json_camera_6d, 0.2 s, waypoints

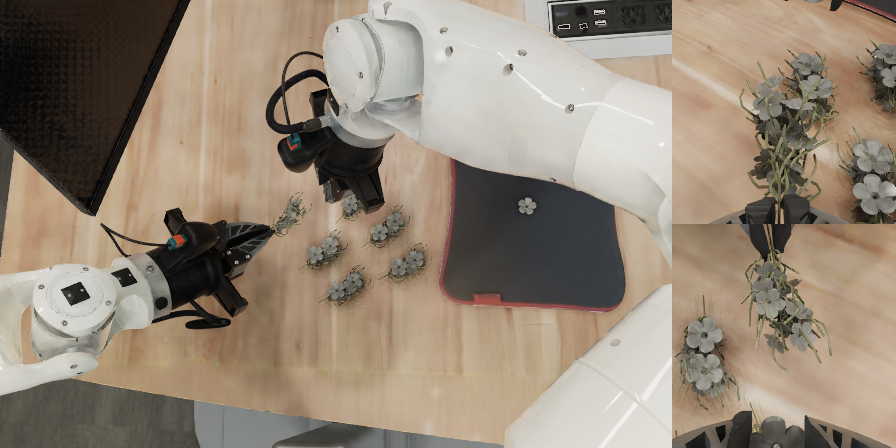R -5 -46 777, -23 40 89, -42 -86 29, 19. L -92 14 815, 71 -32 62, 60 75 -29, 3. Camera 842, -17 -23 -96
{"right": {"position": [-0.005, -0.046, 0.777], "rotation": [-0.879, 0.307, -0.364, -0.419, -0.862, 0.286], "gripper": 0.019}, "left": {"position": [-0.092, 0.014, 0.815], "rotation": [0.373, -0.577, -0.727, 0.595, 0.750, -0.289], "gripper": 0.003}}

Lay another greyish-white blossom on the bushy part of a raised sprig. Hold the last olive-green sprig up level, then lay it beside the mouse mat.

{"right": {"position": [-0.014, -0.046, 0.775], "rotation": [-0.874, 0.318, -0.368, -0.432, -0.855, 0.286], "gripper": 0.000}, "left": {"position": [-0.092, 0.014, 0.814], "rotation": [0.374, -0.576, -0.726, 0.596, 0.750, -0.288], "gripper": 0.000}}
